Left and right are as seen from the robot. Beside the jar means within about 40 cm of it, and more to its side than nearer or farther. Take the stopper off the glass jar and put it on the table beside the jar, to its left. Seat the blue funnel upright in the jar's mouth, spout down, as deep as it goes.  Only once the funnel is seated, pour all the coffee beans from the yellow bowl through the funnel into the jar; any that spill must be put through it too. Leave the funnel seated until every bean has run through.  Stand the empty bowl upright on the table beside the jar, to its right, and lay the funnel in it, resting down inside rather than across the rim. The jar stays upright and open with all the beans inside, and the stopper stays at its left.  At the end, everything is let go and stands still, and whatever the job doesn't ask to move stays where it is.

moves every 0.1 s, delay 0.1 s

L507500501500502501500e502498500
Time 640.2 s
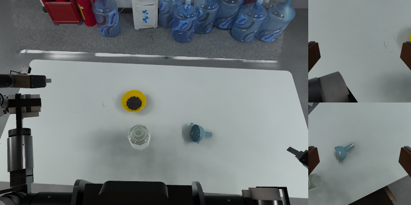C564 R620675281497581558575540448075e688663225 L382679360503584555600500495075e348691338

L527502502498507503500e509494502
L552506501496513505500e517488503
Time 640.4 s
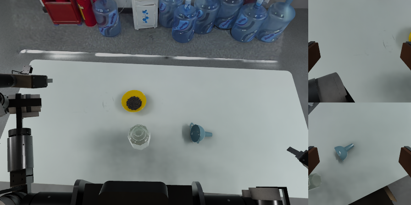C564 R620675281497581558575540448075e688663225 L385679360503584554600501492075e349690338

L573511498494517506500e524482504
L587519492491519508500e531478503
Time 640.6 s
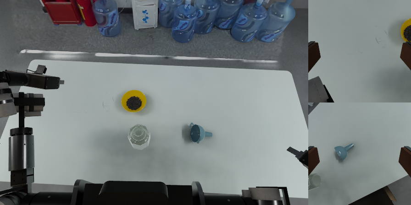C564 R620675281497581558575540448075e688663225 L399681360506586550598505480075e354687338

L594530484488520508500e537475502
L594539476486519508500e540475500
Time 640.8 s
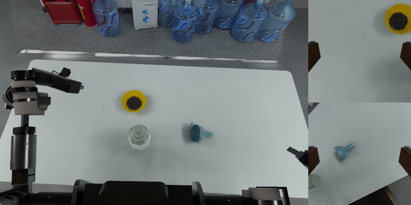C564 R620675281497581558575540448075e688663225 L420687357508590542593508465075e361681339

L589546469485516508500e543474498
L581551465485512507500e544475495
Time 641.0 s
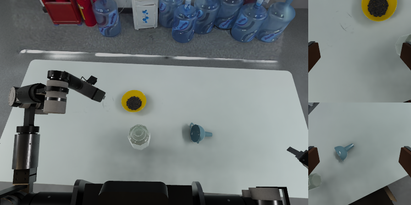C564 R620675281497581558575540448075e688663225 L446699348507596527585508448075e373674338

L569553466485508506500e542477493
L557551469486504505500e540480492
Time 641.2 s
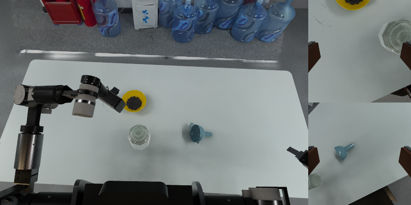C564 R620675281497581558575540448075e688663225 L458708342505598518582506443075e380671337

L546545474489501504500e536484491
L535538481492500502500e529487492
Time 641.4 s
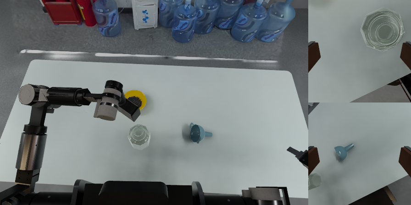C564 R620675281497581558575540448075e688663225 L473721334501600505581502441075e390666335

L524528488495499501500e521491493
L512515495497499501500e513495496
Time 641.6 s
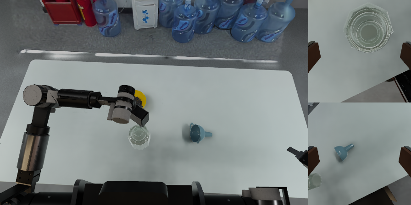C564 R620675281497581558575540448075e688663225 L478728331501600501581500442075e394664333

L504505498e506498498
hold
